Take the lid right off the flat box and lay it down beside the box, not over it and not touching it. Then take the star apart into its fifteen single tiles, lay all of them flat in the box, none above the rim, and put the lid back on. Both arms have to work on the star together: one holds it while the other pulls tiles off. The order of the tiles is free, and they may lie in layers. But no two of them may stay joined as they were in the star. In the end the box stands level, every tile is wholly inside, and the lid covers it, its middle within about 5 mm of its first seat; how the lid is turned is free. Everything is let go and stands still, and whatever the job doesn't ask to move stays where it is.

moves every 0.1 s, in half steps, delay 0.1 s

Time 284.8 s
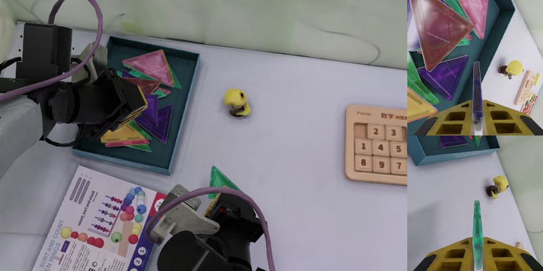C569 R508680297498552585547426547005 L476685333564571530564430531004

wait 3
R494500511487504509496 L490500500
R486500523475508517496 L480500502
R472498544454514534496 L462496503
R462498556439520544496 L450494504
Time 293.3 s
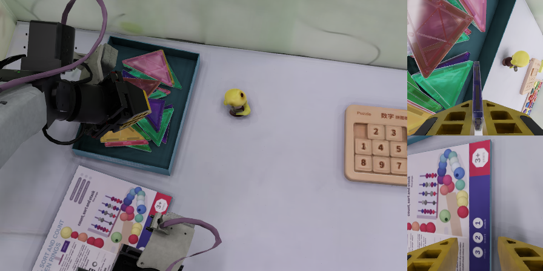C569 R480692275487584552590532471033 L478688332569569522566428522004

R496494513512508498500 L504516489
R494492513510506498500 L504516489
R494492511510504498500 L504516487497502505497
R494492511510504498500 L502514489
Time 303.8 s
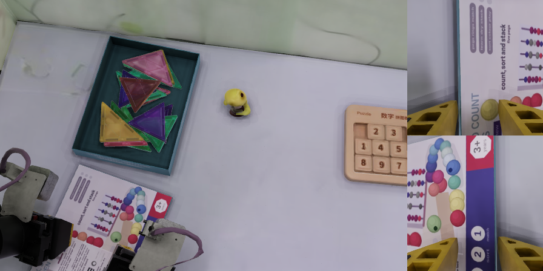C569 R477700277490582557590532470034 L444700288542585531589467470034

R457468508504500520500 L525490481489500486500
R455456509504500520500 L523480481489500486500
R453444511504500522500 L523470483489502486500
R456420513506500521500 L523448483489502486500
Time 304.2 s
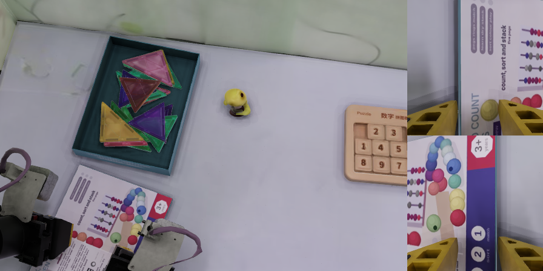C569 R477700276490583555590531470034 L443699288542585531589467470034

R460402514508500521500 L525430481489502484500
R469388530509500523500 L531428490489500484500
R479384547510498522500 L537432501487500484500
R484398562510496520500 L542450514484500483500
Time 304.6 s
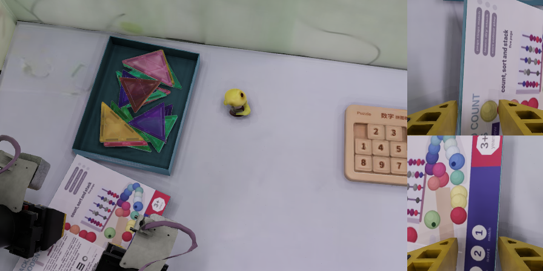C569 R475693277490583554590531469034 L443689291541585533590469469034

R484408574512496518500 L540462527484498483500
R479426581512492520500 L537480535482494483500
R474438587512490522500 L535490544485494485500
R471446593515488524500 L535494556488494488500
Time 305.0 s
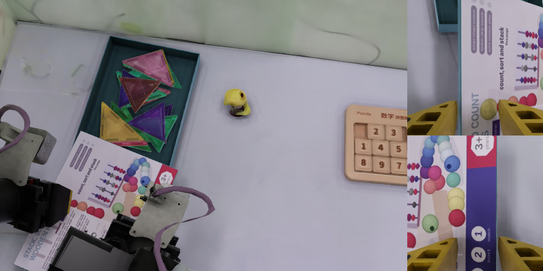C569 R480688286492585553590528468034 L447684298543585531589466469034

R467448600517486525500 L532494569492494489500
R462448607519484525500 L532492579496494491500
R461450612519484525500 L531492584498492490500
R453450583519486523500 L526492558498494492500
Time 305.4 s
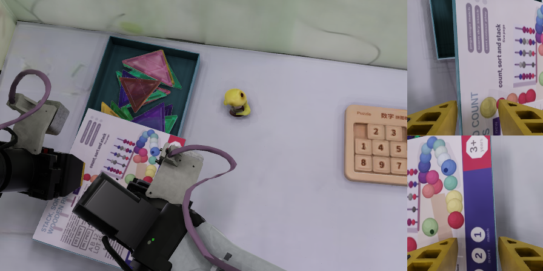C569 R485688301491585552591529469034 L450685310543585529589464472034

R455450582519484523500 L528490560498496492500
R456450586519484523500 L529492566498496492500
R456450578517486523500 L529492555498498490500
R458450586519486523500 L532492561498498490500
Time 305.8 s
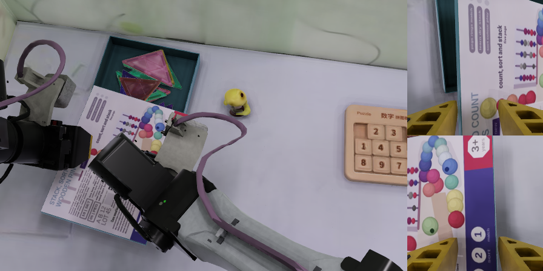C569 R487688311490585551591529470034 L452685320542586530590465475034

R461450591518484521500 L533492563498498490500
R465452601518484521500 L538492578498500490500
R466452607518484521500 L540494582500500490500
R464452599520484520500 L539494576498500490500
